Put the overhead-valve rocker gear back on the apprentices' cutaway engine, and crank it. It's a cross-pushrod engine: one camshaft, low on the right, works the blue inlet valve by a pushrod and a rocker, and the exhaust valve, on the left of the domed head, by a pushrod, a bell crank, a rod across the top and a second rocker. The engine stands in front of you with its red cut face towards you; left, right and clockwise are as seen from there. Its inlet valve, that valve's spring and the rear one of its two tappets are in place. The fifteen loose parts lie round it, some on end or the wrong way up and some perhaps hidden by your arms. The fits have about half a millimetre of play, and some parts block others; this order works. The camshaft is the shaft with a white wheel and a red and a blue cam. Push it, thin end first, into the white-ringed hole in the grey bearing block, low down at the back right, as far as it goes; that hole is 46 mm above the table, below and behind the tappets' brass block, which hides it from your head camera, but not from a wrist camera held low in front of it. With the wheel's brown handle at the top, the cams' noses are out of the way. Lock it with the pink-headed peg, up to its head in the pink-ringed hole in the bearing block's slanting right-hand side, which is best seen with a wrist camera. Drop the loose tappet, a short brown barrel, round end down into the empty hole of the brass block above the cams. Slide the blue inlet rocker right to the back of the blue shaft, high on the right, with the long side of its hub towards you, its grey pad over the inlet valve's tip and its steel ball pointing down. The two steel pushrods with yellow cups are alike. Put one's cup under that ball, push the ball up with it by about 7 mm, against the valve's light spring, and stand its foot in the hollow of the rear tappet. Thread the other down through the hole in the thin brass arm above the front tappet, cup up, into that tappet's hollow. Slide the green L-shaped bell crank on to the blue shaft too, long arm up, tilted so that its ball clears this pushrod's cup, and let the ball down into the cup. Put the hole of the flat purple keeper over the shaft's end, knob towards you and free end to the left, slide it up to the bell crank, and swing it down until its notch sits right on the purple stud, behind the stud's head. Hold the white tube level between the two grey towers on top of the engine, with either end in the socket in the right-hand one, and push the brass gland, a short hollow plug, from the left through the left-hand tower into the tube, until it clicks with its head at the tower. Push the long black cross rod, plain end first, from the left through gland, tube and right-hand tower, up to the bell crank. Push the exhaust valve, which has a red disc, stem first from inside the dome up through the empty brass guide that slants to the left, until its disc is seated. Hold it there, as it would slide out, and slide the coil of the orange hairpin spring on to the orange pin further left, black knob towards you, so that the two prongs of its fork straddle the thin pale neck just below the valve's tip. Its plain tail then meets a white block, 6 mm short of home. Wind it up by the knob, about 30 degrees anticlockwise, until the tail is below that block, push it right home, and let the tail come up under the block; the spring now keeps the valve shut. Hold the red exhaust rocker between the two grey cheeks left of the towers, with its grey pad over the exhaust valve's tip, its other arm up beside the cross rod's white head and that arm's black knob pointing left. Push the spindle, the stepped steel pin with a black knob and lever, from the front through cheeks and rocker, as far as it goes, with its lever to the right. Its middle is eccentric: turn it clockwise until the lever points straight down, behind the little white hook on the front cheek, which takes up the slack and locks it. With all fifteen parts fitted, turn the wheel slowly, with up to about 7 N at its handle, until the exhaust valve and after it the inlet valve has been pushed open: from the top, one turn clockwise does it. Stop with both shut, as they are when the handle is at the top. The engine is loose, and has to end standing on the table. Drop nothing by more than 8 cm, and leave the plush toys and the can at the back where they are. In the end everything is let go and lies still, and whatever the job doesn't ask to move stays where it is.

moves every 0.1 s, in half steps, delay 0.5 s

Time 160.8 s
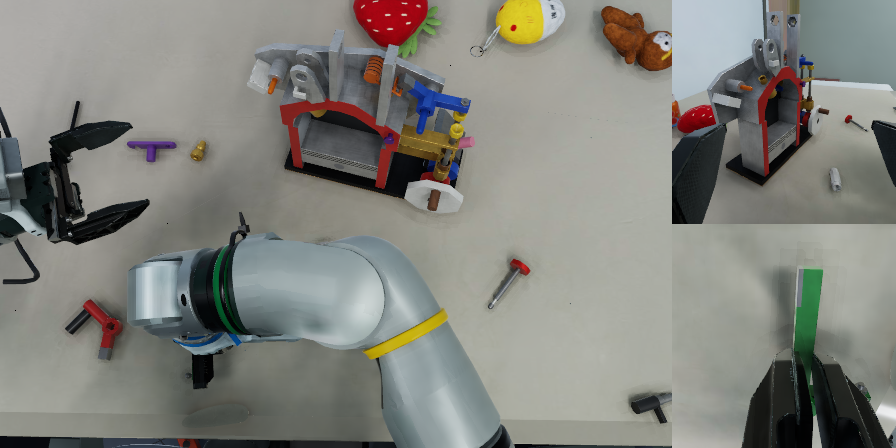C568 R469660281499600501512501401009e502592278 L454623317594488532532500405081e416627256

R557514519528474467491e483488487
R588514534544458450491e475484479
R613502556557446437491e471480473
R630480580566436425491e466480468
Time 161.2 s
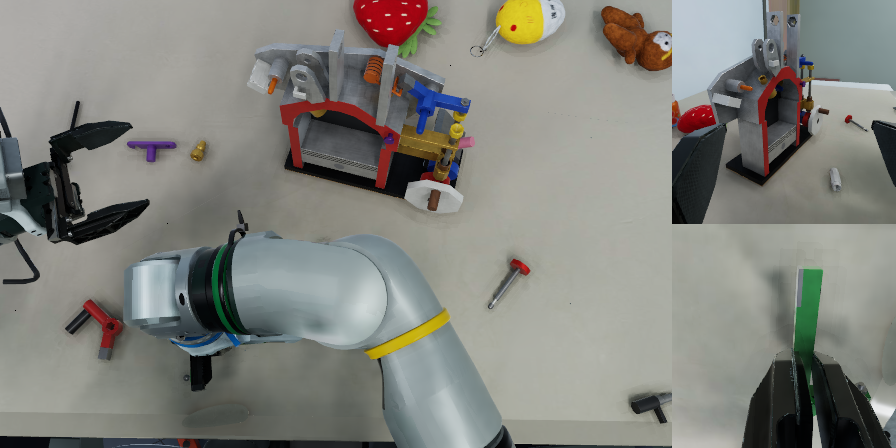C568 R469660281499600500512500401009e502591277 L454623317594488532532500405081e416627256

R637450597572432416491e464482464
R632416608572430410491e464484460
R619384604569432406491e466488458
R601360595563436403491e468492460
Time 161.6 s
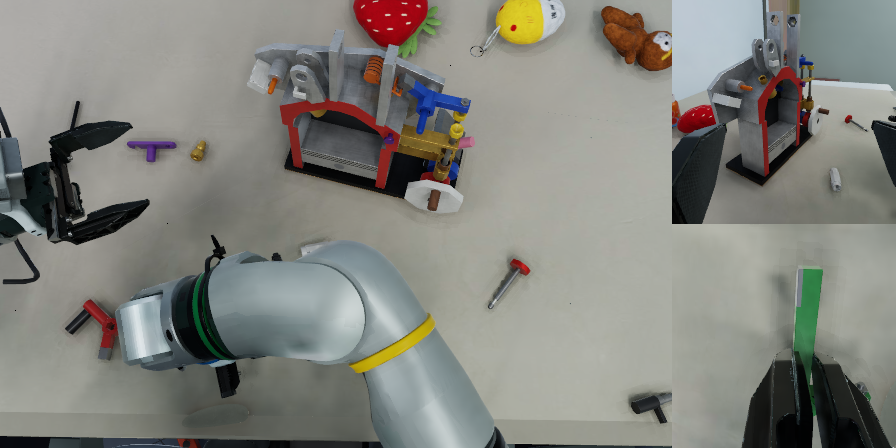C568 R479661284518597519531513406009e499589275 L454623317594488532532500405081e416627256

R582348578555444405491e472496461
R561348557548456414491e476496465
R544364538538466424491e483500471
R533390524529478440491e487502479
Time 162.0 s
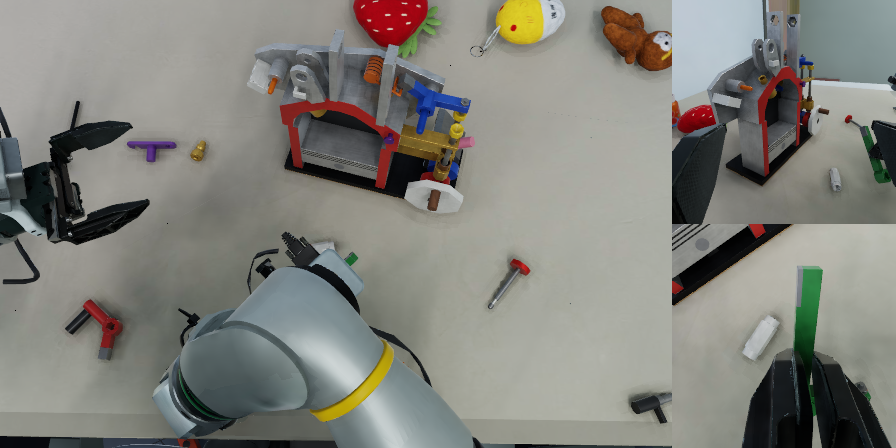C568 R502649302539557573580519442009e491585267 L454623317594488532532500405081e416627256

R525424513520488459491e493502488
R516458507511496477491e498500496
R512478503505500490491
R512484503506502494491
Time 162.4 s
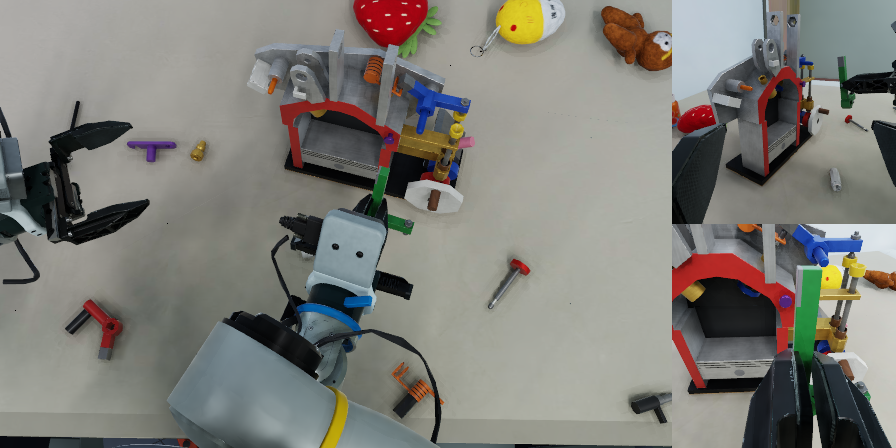C568 R512625313529513595595488472009e487584260 L454623317594488532532500405081e416627256

R512486503506502494491
R512486503504504494491
R512488503504504496491
R508492504
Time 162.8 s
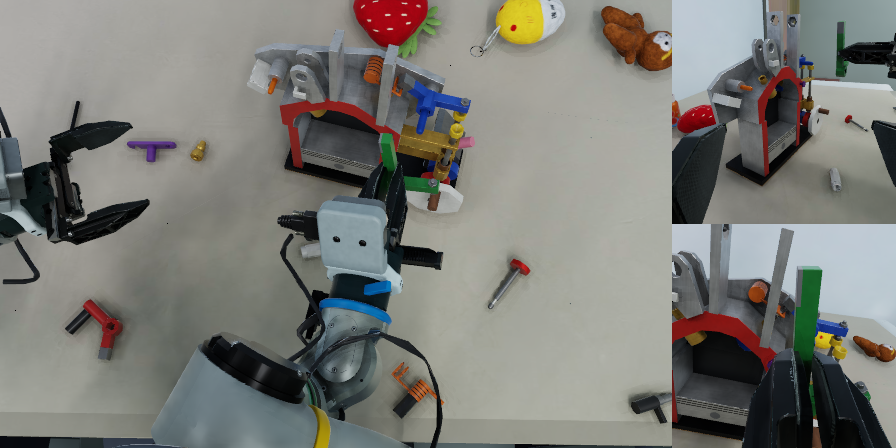C568 R513618314523503597594475478009e485584258 L454623317594488532532500405081e416627256

R506494502
R504496500
hold
hold
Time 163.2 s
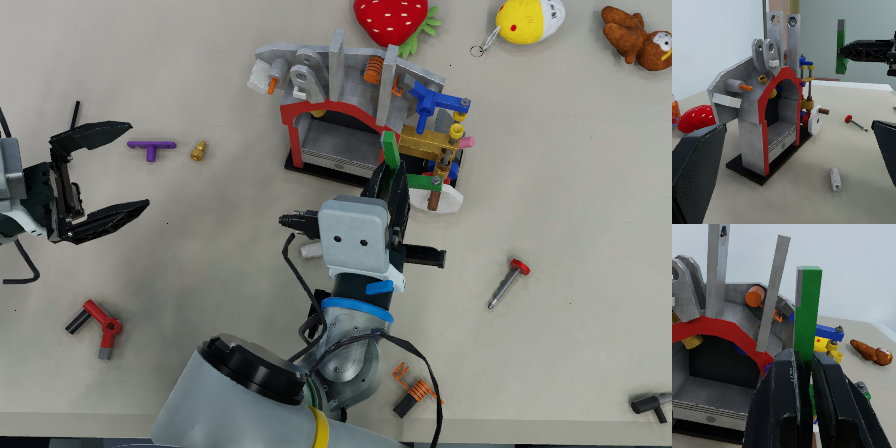C568 R514616314524501597594474477009e485584258 L454623317594488532532500405081e416627256

hold
hold
R500504500500502504491e502500502
R500518498497506516491e506496510
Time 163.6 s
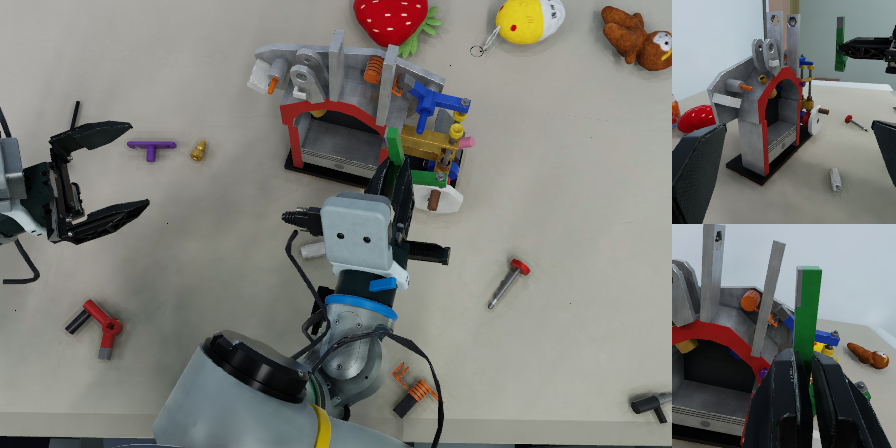C568 R515616315524500597593473477009e486584258 L454623317594488532532500405081e416627256

R502538494492510532491e517490519
R501556490487518551491e528482531
R499570482483526567491e538480540
R493580476482536579491e548482548
R484586467480546589491e559486553
R474584463481556597491e569492555
R466574460481566601491e579496554
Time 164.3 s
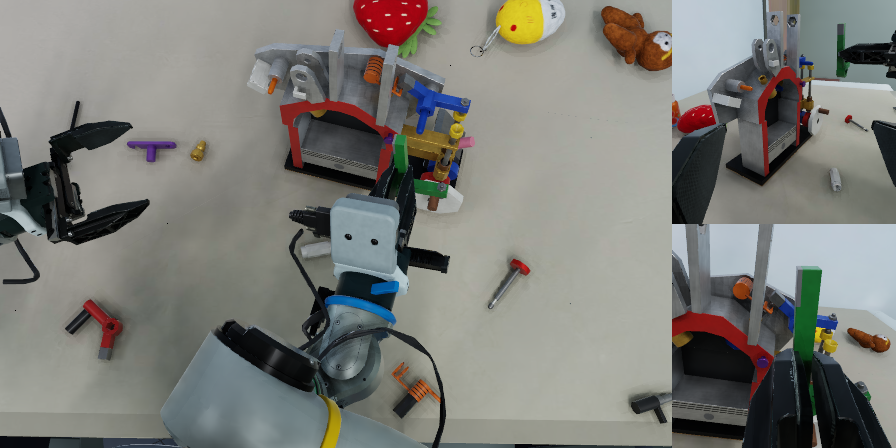C568 R516621313531508595595486471009e489582262 L454623317594488532532500405081e416627256

R458562460481576603491e589504552
R450546464479584605491e594510545
R449528475481590603491e600518537
R451506488483594599491e601522527
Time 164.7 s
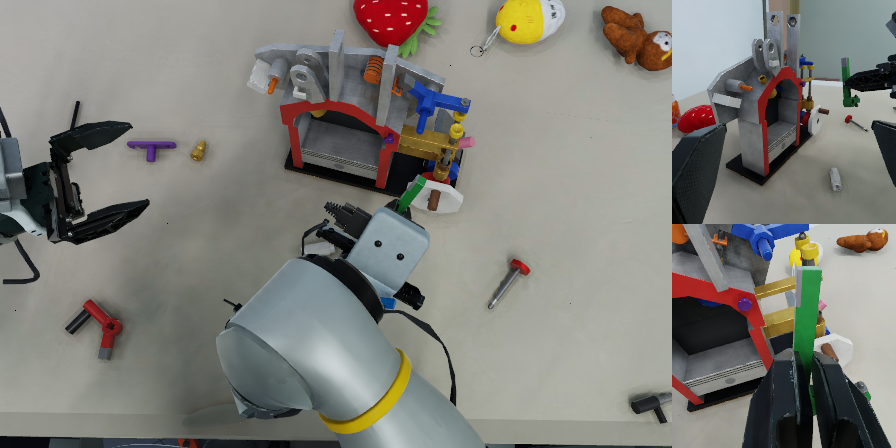C568 R516634309543534584583521449009e497580269 L454623317594488532532500405081e416627256

R458490500483594593491e599528515
R471474513484592585491e594528505
R483464523488588579491e586528496
R496458530491580569491e578524488
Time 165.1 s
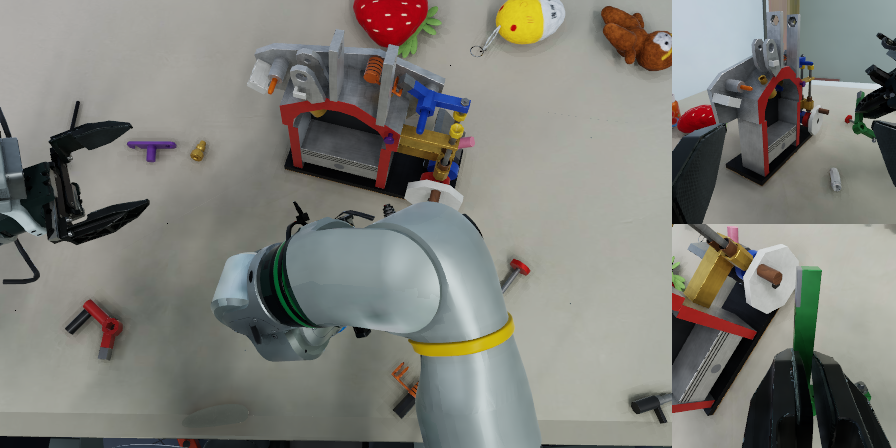C568 R513645302546574549515547413009e516582279 L454623317594488532532500405081e416627256

R502456534495570560491e565520485
R506456532499558550491e551516483
R505460528502544540491e539510486
R497466520503526528491e523504489
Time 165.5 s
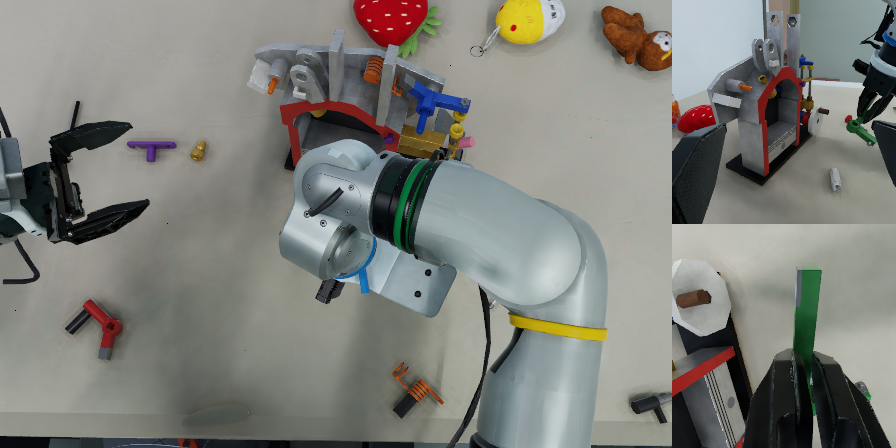C568 R512645302524596517444528422009e534588281 L454623317594488532532500405081e416627256

R489474515505512518491e508500496
R485478511505504512491
R487482511506502510491
R487482511506502510491
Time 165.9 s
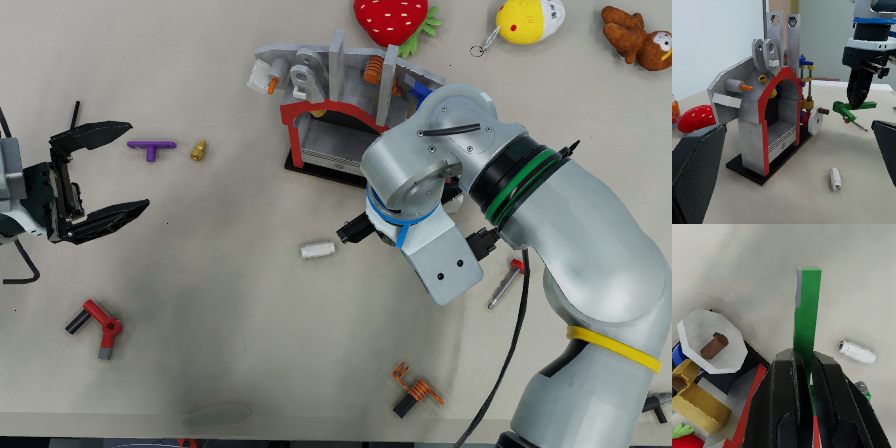C568 R517641306503600507414506449009e544591279 L454623317594488532532500405081e416627256

R487482511506500510491
R487482511506500508491
R490486508504500506491
R494490504
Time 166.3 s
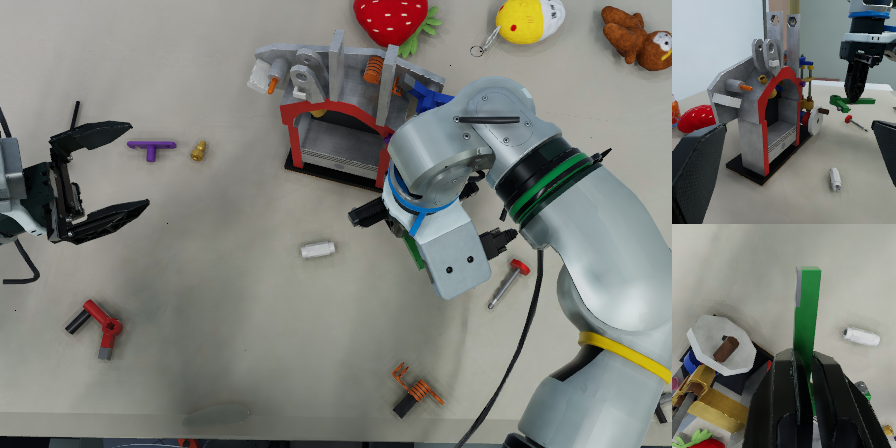C568 R517640307499600506411502454009e546592279 L454623317594488532532500405081e416627256

R494494502
R496496500
hold
hold
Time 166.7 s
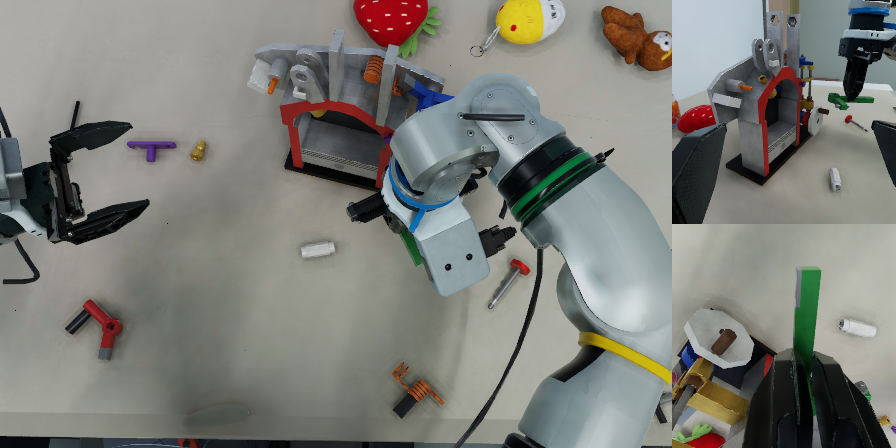C568 R516639308497600508411500455009e546592279 L454623317594488532532500405081e416627256

hold
hold
R494502496498502504491e504504500
R481508487493506514491e508510498
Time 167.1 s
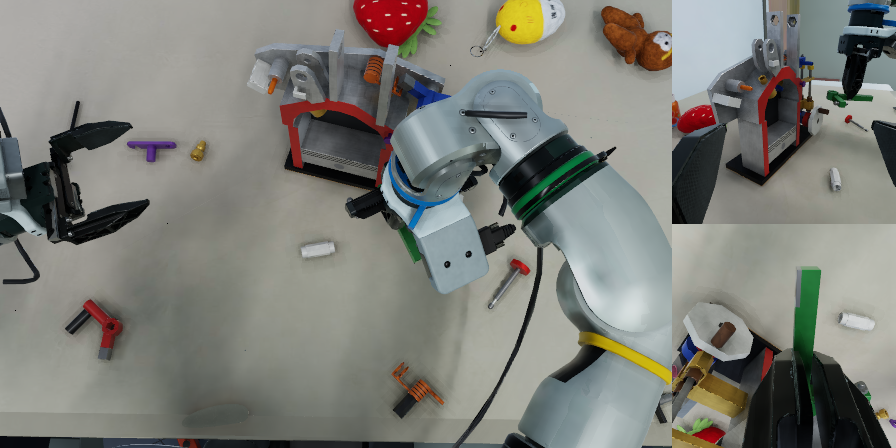C568 R516638308495600509411500454009e546592278 L454623317594488532532500405081e416627256

R460512470484510533491e518522495
R440510457472518549491e528532491
R423496450465524566491e533540484
R411476448460532578491e539546478
R410452454456540588491e545550470
R414428466455546594491e546550462
R431406483455554596491e546548452
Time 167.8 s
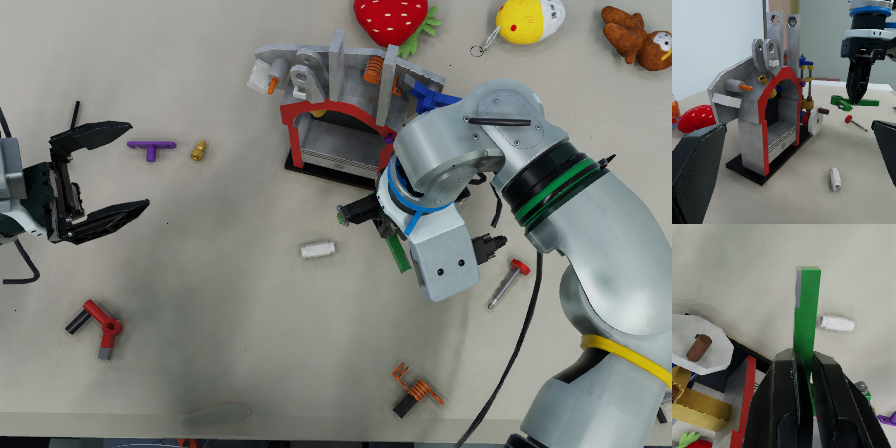C568 R511640304480598501410482460009e549595277 L454623317594488532532500405081e416627256

R454390504455560594491e547544444
R481386523456566590491e545538438
R508390538458568582491e541530434
R530404547460570574491e537520430
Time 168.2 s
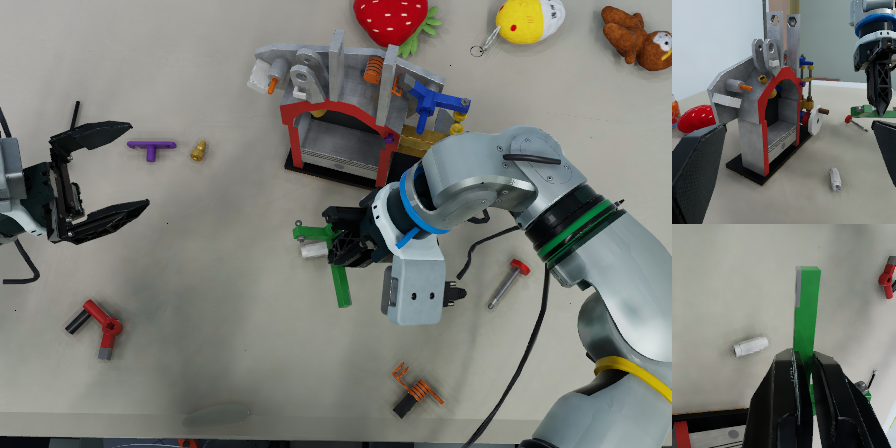C568 R498637296441579488422439488009e555603273 L454623317594488532532500405081e416627256

R547420550463570564491e533512430
R558442547465568552491e529502432
R562462541468564540491e523496437
R562480533471558529491e517488445
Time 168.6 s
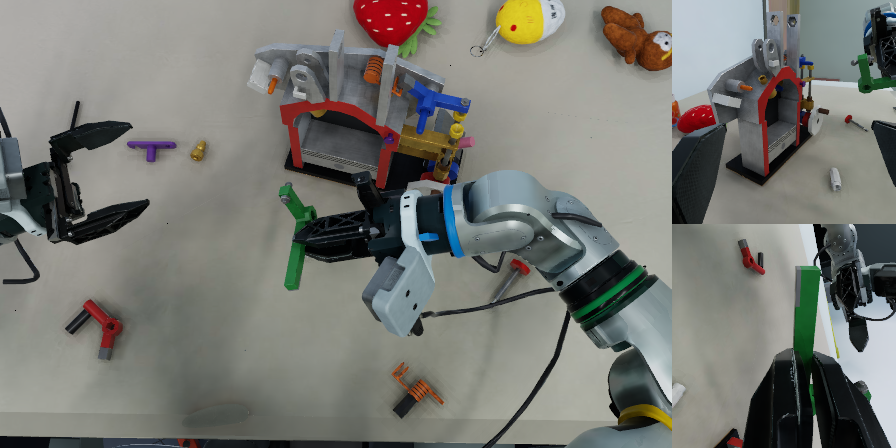C568 R492620299404528507476411538009e564611262 L454623317594488532532500405081e416627256

R555494523475552519491e514486451
R547504516477544511491e510482459
R536508508480534505491e508484470
R528508503486524503491e505486478
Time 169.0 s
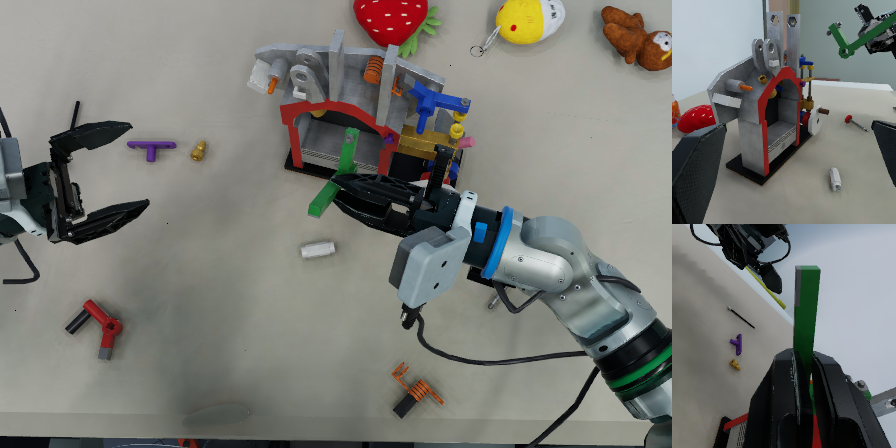C568 R502611308411503545527423557009e569613250 L454623317594488532532500405081e416627256

R516506499492516500491e503490484
R506502498498508498491e502494492
hold
R500504496
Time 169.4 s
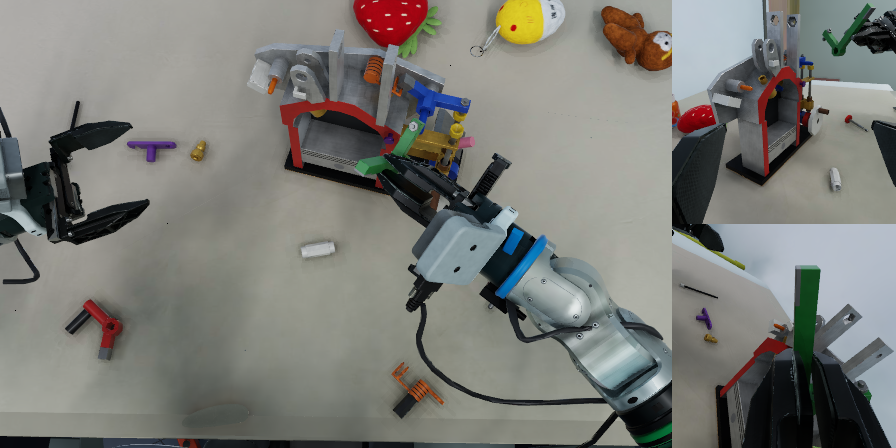C568 R512611312427504568550435557009e571611242 L454623317594488532532500405081e416627256

R500504496
R500504496
hold
hold
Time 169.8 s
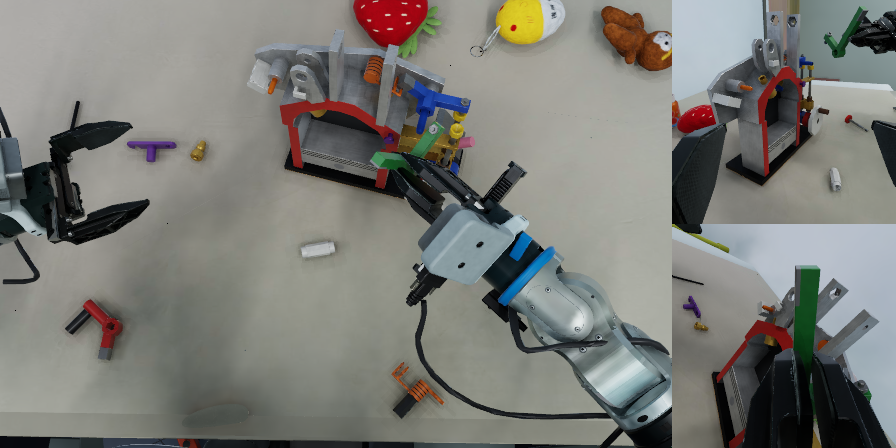C568 R514612312432506573555437556009e572610240 L454623317594488532532500405081e416627256

hold
hold
hold
R502514504498514506491
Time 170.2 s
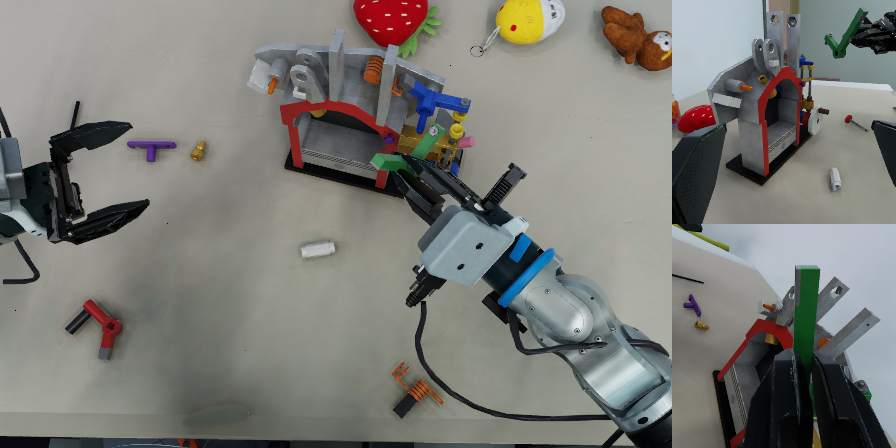C568 R514612312432506573554437556009e572610240 L454623317594488532532500405081e416627256

R502526508499528512491
R500538508497536518491
R500540508497540516491
R502540508497540516491
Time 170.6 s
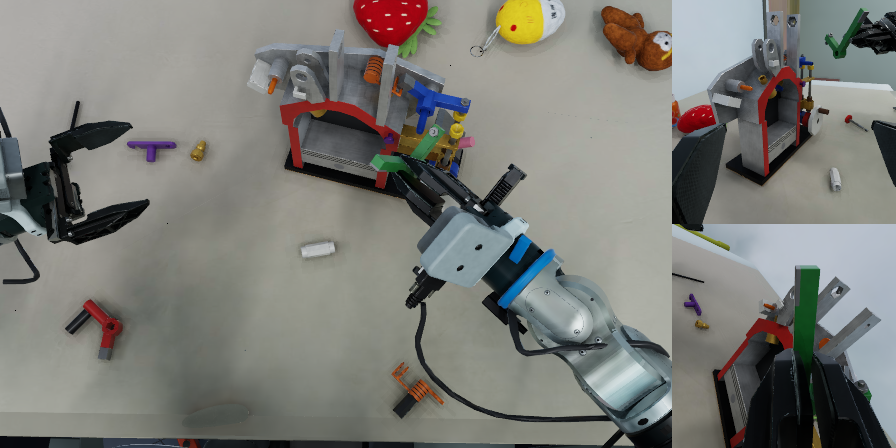C568 R514612312432506573554437556009e572610240 L454623317594488532532500405082e416627256

R500536506497540514491
R500528506497540514491
R500522506497540514491
R500514506497538514491
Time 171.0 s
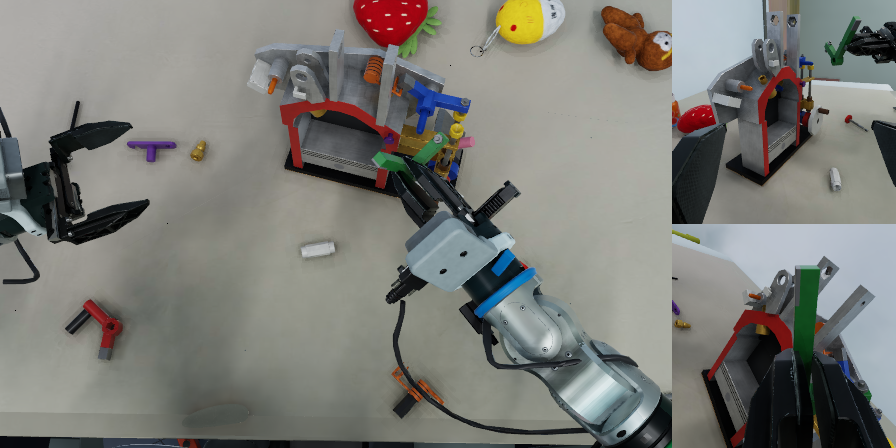C568 R514616313445502584568442546009e571615241 L454623317594488532532500405082e416627256

R500508506497538514491
R498498504497538514491
R498492504497538512491
R498488502495536512491e431528554
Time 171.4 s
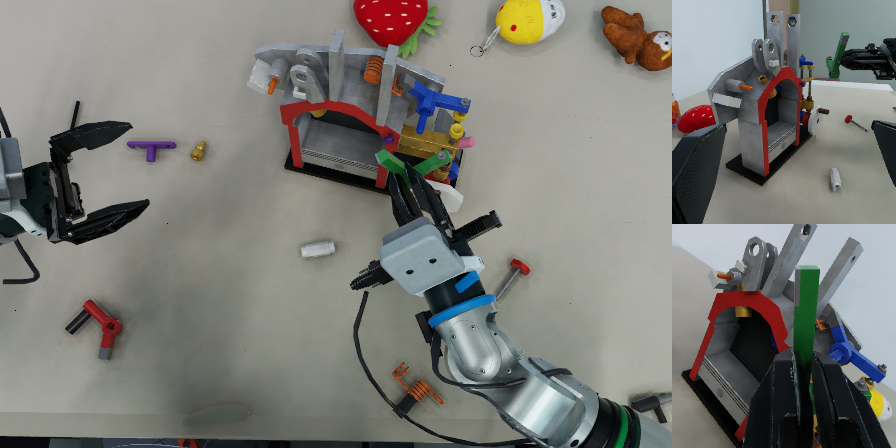C568 R515621315472498596584452524009e565627245 L454623317594488532532500405082e416627256

R500486504495534510491e428520550
R502488508495532510491
R500490510497530510491
R503492514498520504491
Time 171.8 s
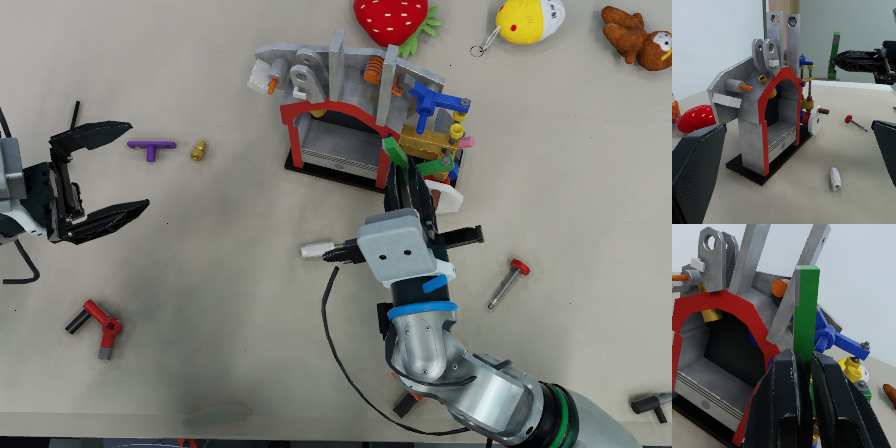C568 R516620317497496600592462502009e554636253 L454623317594488532532500405082e416627256

R499496514498508502491e462508508
R497498514498502500491e472508501
R497496514500502502491
R497494516
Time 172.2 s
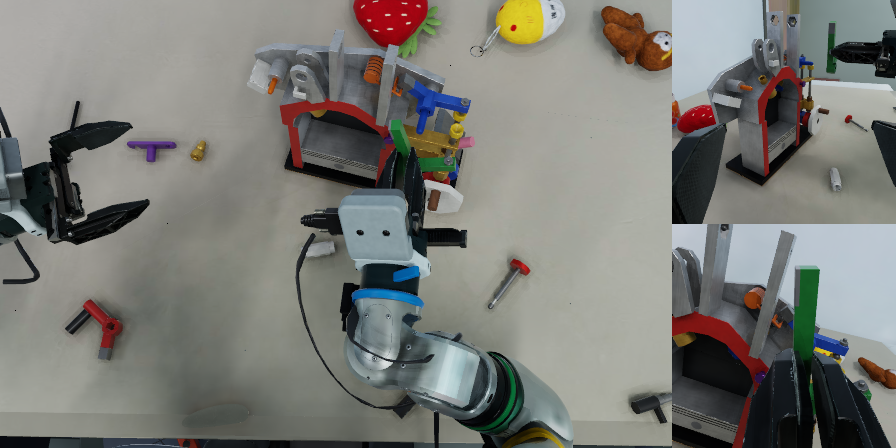C568 R517617318518498598593469482009e543640260 L454623317594488532532500405082e416627256

R491494512502500500491
R486494507
R486496503e484504501
R484496499e486504499
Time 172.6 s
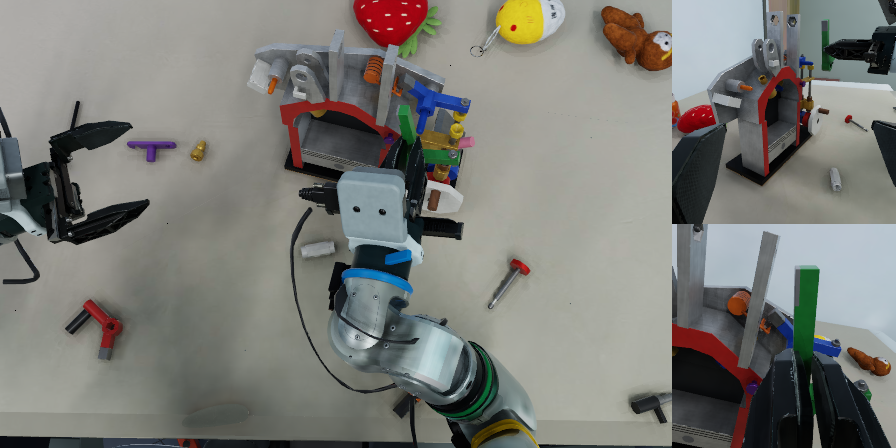C568 R519617321525500597592470476009e537641262 L454623317594488532532500405082e416627256

R486496499
R486496497502494500491
R486496497502494500491
R486496499
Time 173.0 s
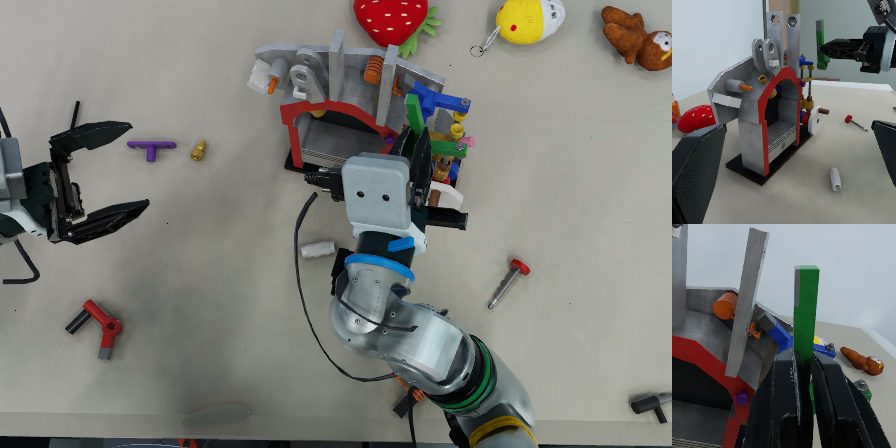C568 R519616323527500596592470474009e536640263 L454623317594488532532500405082e416627256

R492498498
R496498500
hold
hold
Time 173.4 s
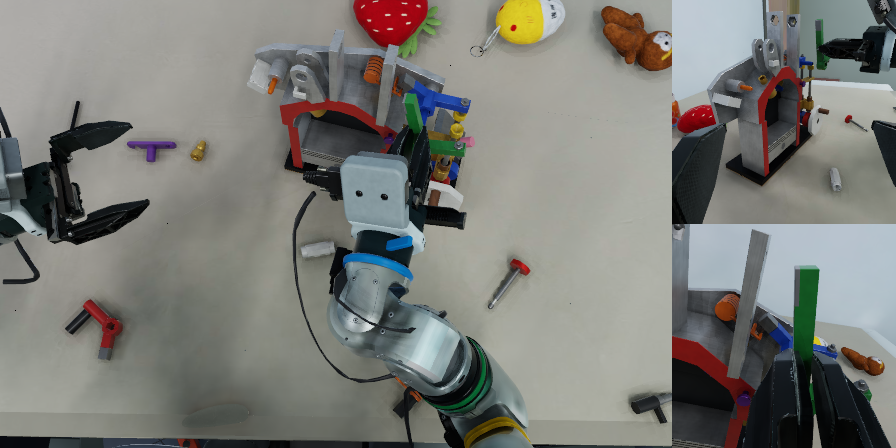C568 R519616323526500597592470475009e535641263 L454623317594488532532500405082e416627256

hold
hold
R502500508498502506491
R505502514499504510491
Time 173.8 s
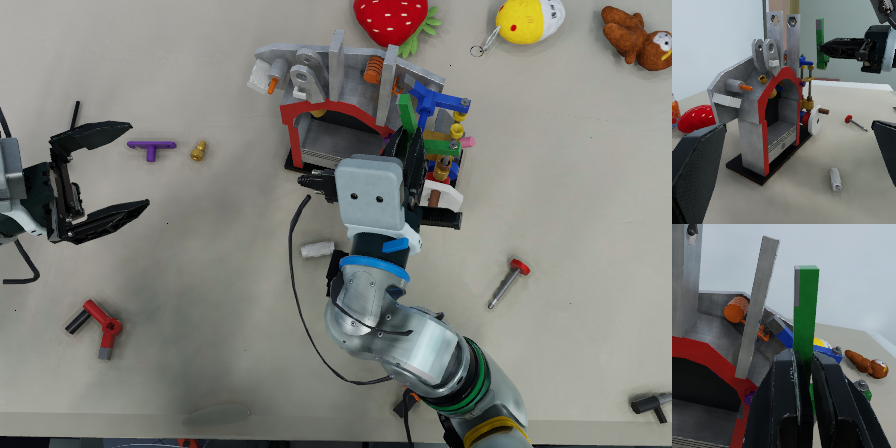C568 R518616323525499597592470476009e535641263 L454623317594488532532500405082e416627256

R507504514497506510491
R504504508498504504491
R502502504
R504500504
R504500508
R504502510
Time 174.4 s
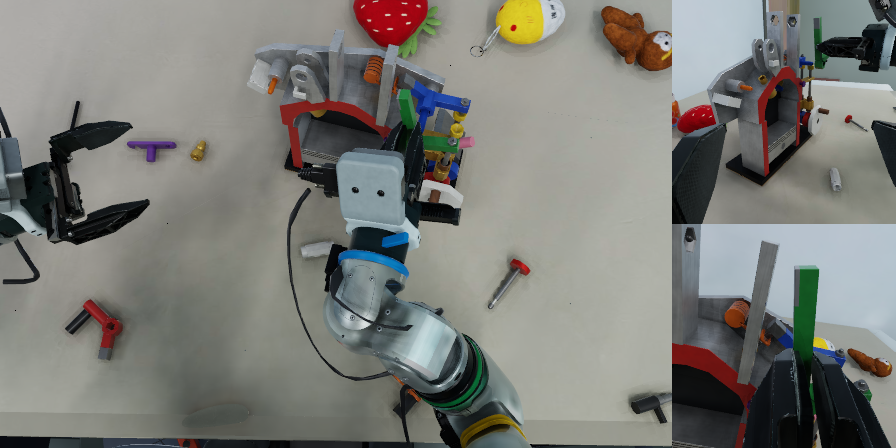C568 R518616324526501597593474475009e534641263 L454623317594488532532500405082e416627256

R507502512e494502498
R507500512e494502498
R511500513
R509500512
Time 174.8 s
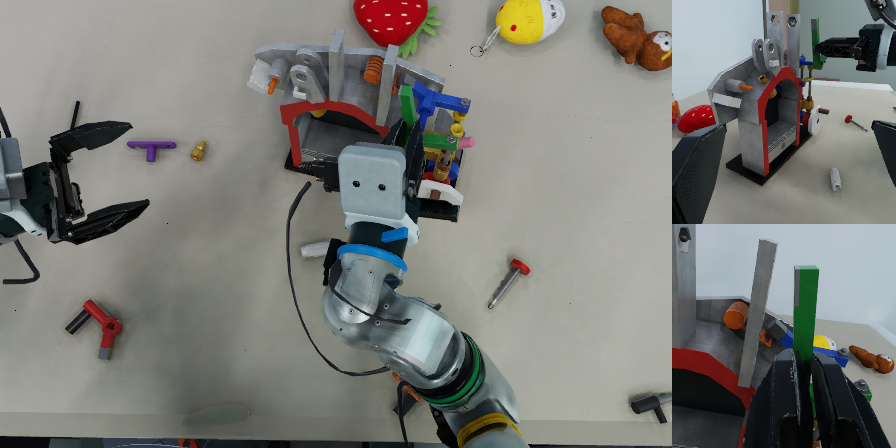C568 R518616325526501596593475475009e533641264 L454623317594488532532500405082e416627256

R508502508
R502502502
R502500502
hold
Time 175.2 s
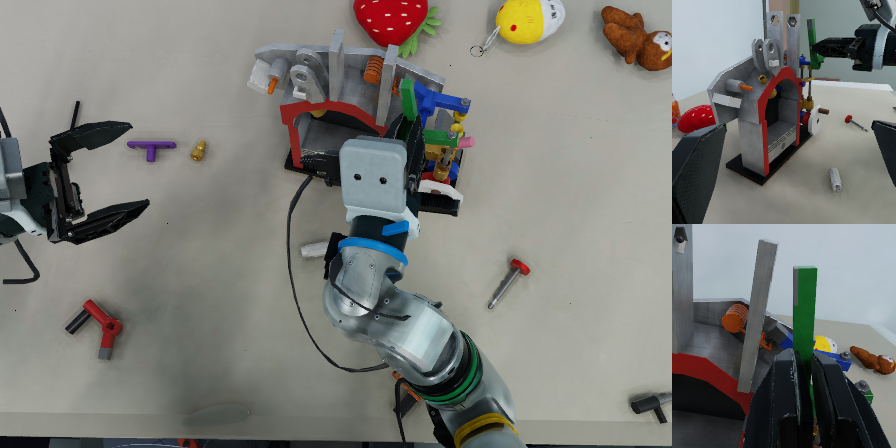C568 R518616326526501596593475475009e533641264 L454623317594488532532500405082e416627256

R500502496
R497502488
R497502486
R497500484
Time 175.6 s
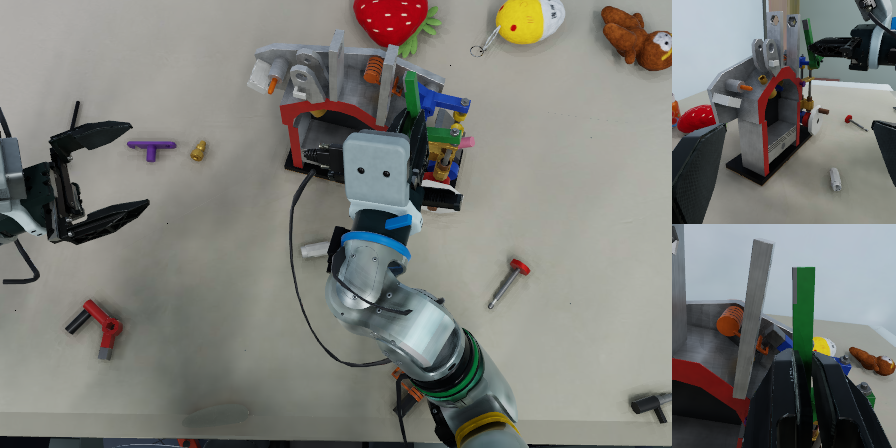C568 R519616327527501596593475474009e533640264 L454623317594488532532500405082e416627256

R493502482
R491502482
R493502488
R496502494
R498504498
R498504498
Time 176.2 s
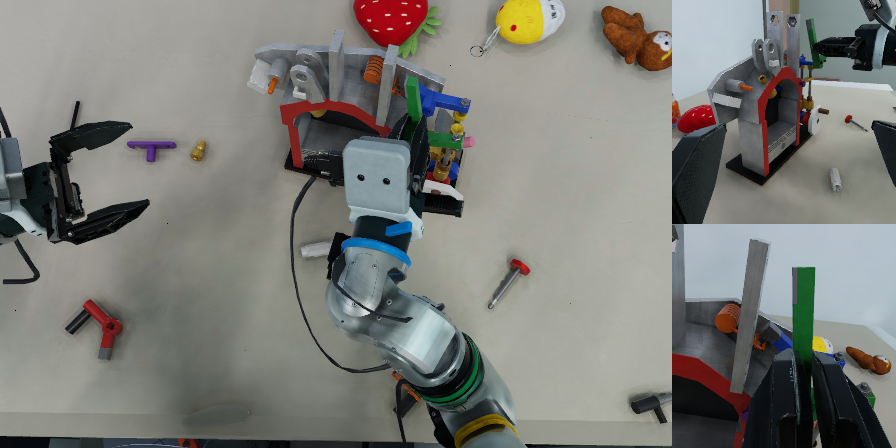C568 R519616325528501596593474473009e533641263 L454623317594488532532500405082e416627256

R498502498
hold
hold
hold
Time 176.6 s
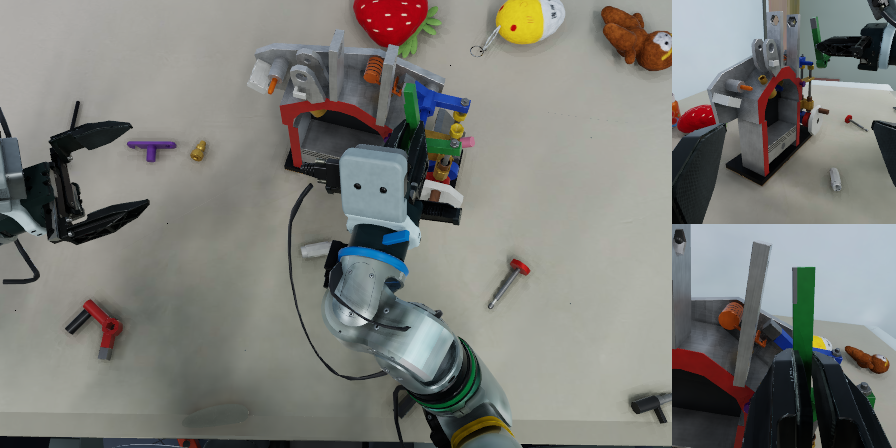C568 R518616324528501596593474473009e532641263 L454623317594488532532500405082e416627256

hold
R498500498506498500491
R498500496512496499491
R498498494518494499491
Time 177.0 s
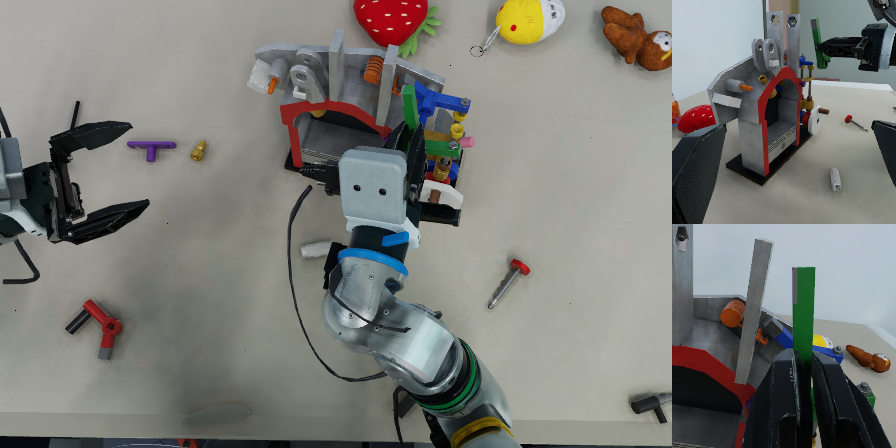C568 R518616324527501596593474474009e533642262 L454623317594488532532500405082e416627256

R496494494520494499491
R496492496516496499491
R498492498508498502491
R504496510
R509498520
R509498518
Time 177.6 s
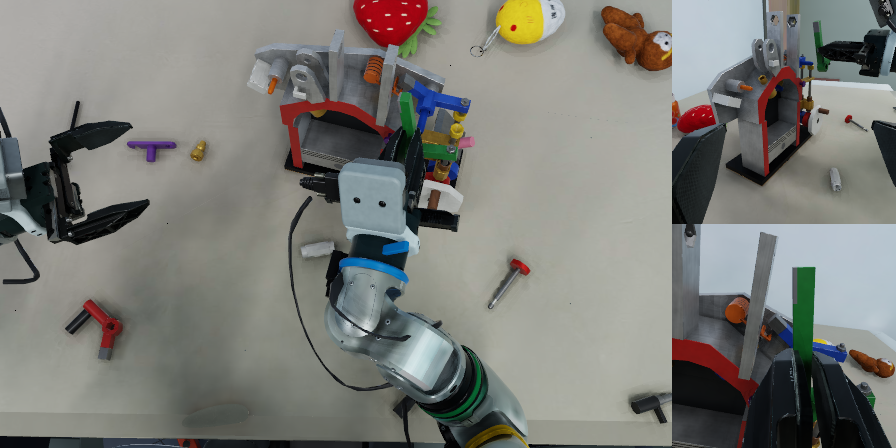C568 R517617323524494597594475475009e536642260 L454623317594488532532500405082e416627256

R508498510
R508496506
R508496508
R508494510
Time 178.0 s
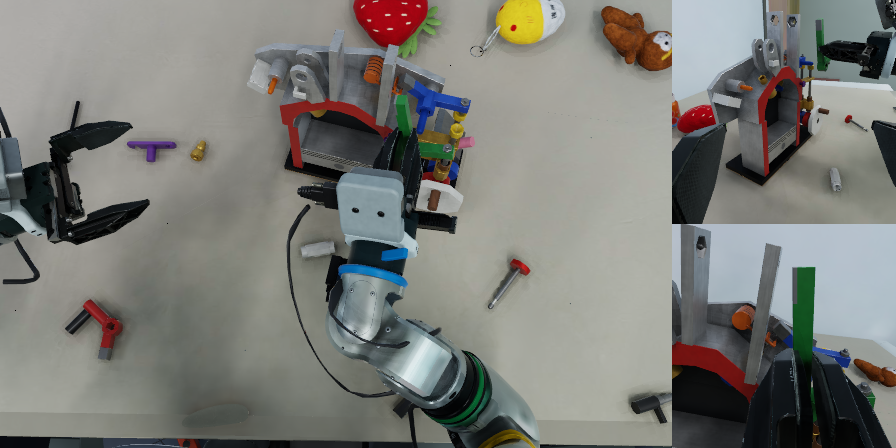C568 R517616323523492597594476476009e538642259 L454623317594488532532500405082e416627256

R506492510
R508490508
R508492504
R510494501
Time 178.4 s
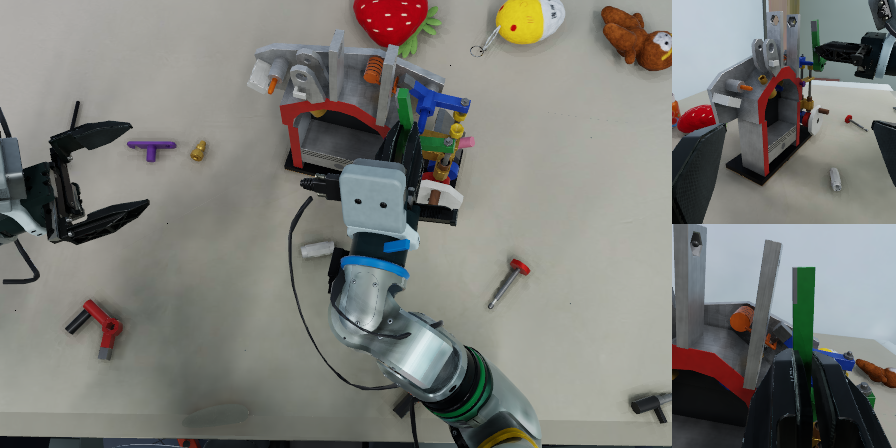C568 R517617324522492597594477476009e538642260 L454623317594488532532500405082e416627256

R510496501
R508498502
R506502502
R504502502
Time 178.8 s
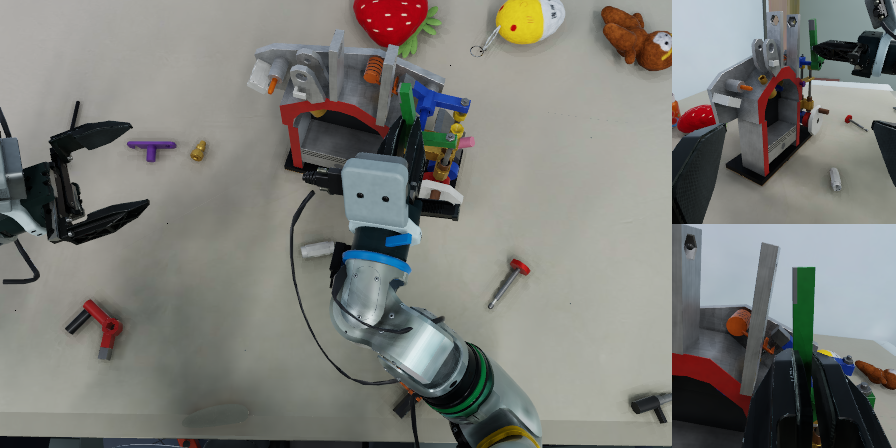C568 R518616326523492597594477476009e538642260 L454623317594488532532500405082e416627256

R504502504
R502500504
R500498504
R500496504
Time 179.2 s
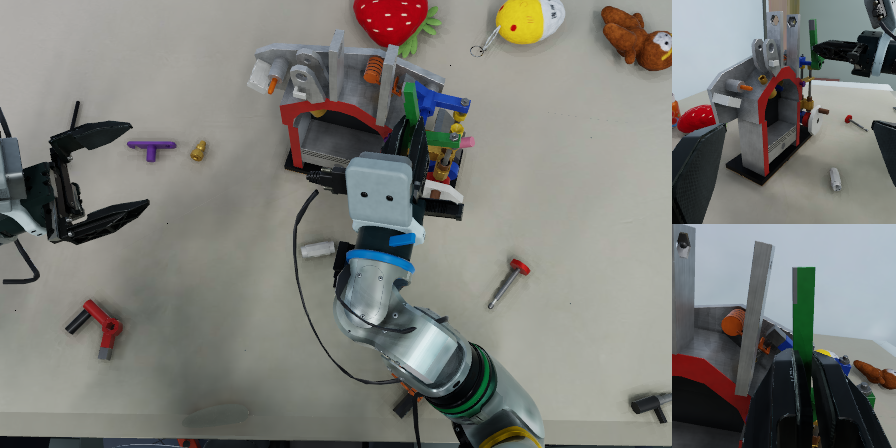C568 R518616325523492597594477476009e539641260 L454623317594488532532500405082e416627256

R500492504
R502490504
R504488504
R508490502
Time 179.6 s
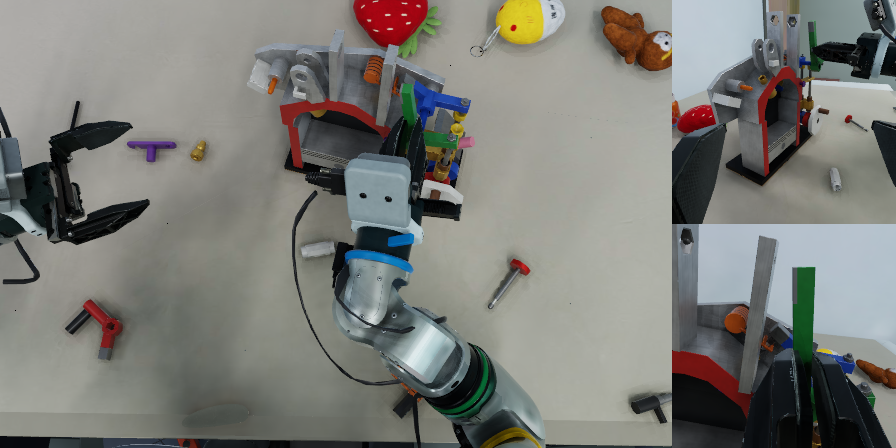C568 R518617326522492597594477476009e539642260 L454623317594488532532500405082e416627256

R510490501
R510490501
R510494501
R508496504
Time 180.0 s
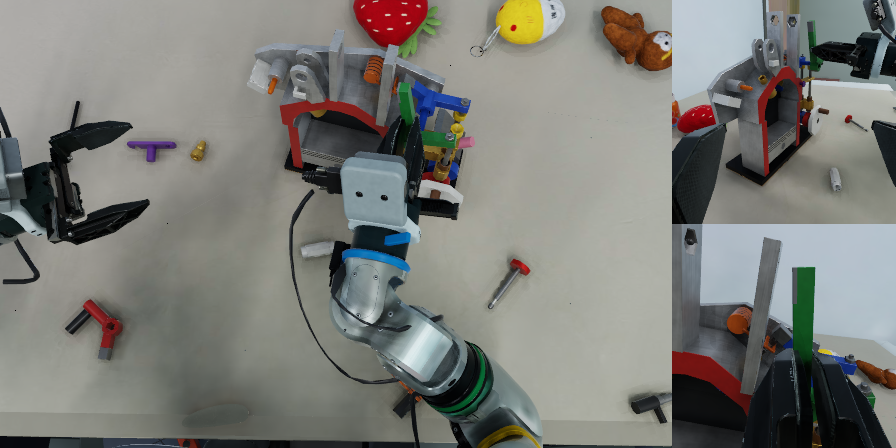C568 R518617326523492597594476476009e538641260 L454623317594488532532500405082e416627256

R508496508
R510496509
R511498511
R510498509
